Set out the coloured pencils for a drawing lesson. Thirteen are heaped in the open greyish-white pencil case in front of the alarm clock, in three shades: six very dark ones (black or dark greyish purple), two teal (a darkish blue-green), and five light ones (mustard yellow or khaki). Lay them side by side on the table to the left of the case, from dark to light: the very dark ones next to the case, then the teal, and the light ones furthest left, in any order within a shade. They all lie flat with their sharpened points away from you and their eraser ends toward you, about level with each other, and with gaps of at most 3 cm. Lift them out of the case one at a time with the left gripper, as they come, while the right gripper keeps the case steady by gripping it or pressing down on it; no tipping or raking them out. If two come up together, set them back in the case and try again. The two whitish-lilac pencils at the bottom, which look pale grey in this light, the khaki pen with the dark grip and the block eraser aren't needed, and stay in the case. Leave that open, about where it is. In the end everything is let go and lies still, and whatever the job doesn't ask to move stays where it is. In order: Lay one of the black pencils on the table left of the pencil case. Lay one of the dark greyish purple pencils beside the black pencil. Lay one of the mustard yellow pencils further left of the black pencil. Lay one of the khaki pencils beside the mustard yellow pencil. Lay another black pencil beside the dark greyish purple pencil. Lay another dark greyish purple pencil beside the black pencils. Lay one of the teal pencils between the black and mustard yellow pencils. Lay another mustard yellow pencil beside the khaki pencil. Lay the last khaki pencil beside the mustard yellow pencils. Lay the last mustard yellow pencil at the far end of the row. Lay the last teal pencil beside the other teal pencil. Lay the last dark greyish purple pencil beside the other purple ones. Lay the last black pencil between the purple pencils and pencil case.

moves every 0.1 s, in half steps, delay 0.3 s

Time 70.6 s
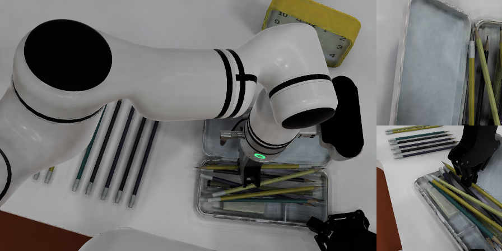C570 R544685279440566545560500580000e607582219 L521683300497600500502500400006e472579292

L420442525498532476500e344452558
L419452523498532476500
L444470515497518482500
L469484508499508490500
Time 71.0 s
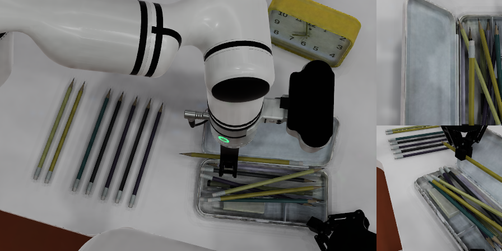C570 R544685279440566545560500580000e607582219 L511673303511599497483499402006e454573301

L492492502501504496500
L496498501
hold
hold
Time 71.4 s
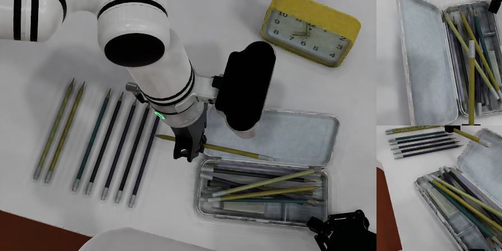C570 R544685279440566545560500580000e607582219 L503669304519598495473500404006e438570303

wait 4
L494500502500506500500
L490500503500510500500
L462502512502530501500
L437502521507552504500
L405512531508560506500
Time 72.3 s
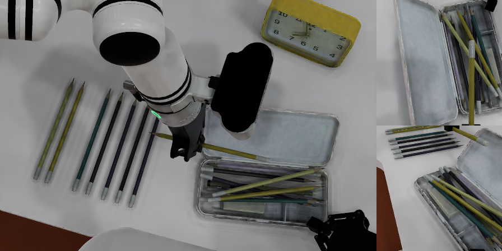C570 R544685279440566545560500580000e607582219 L502669305519598494469500405006e435569303

L390520531508566506500
L375530537508564508500
L377536534508566506500
L377538534508566506500
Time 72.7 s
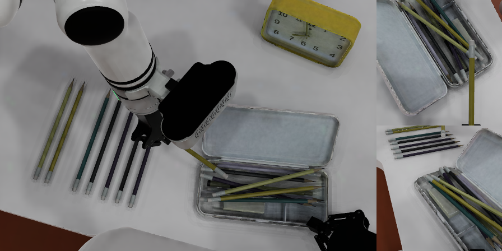C570 R544685279440566545560500580000e607582219 L489670309514599493433504425006e428568302

L377538534508566506500
L381538535508566506500
L383538535510564506500
L406538527508556506500
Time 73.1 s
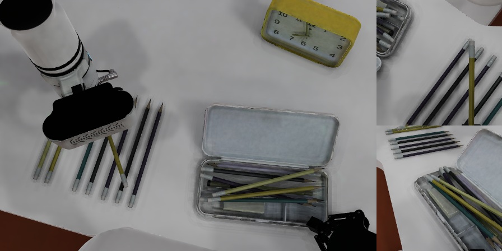C570 R544685279440566545560500580000e607582219 L462678317506600495403504477006e415569298

L425538520508548506500
L462532512504528501500
L482528503500510500500
L500516500
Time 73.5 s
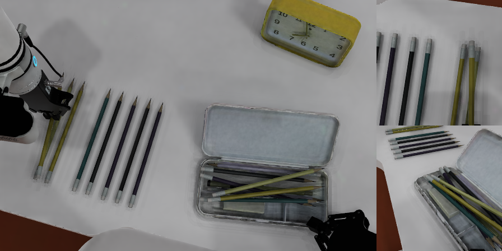C570 R544685279440566545560500580000e607582219 L442685323500600500403500522006e409571294

L501510498
L501506498
L499506498
L499504498500500500514
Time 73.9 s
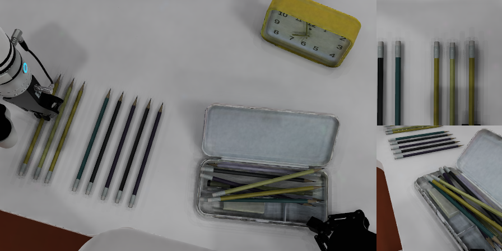C570 R544685279440566545560500580000e607582219 L440689323500600500404500527006e408573293

L499500498500500500508
hold
hold
hold
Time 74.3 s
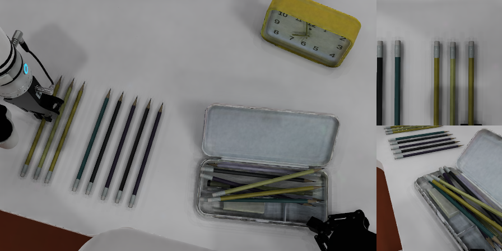C570 R544685279440566545560500580000e607582219 L440689323501600500404500527015e408573293

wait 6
L500498500
L514492496500488500500
L527486493498476501500
L566480483498458499500
L597476475497438497500
L631474464498434494500
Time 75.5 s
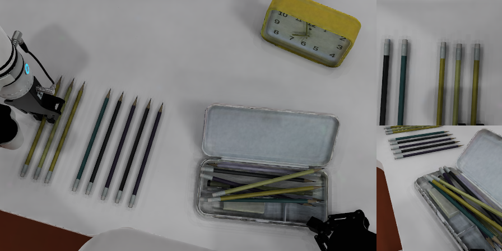C570 R544685279440566545560500580000e607582219 L442688322500600500401500517014e410573294

L639474462499432496500
L648478457497434495500
L648482457497432495500
L648490457497432495500
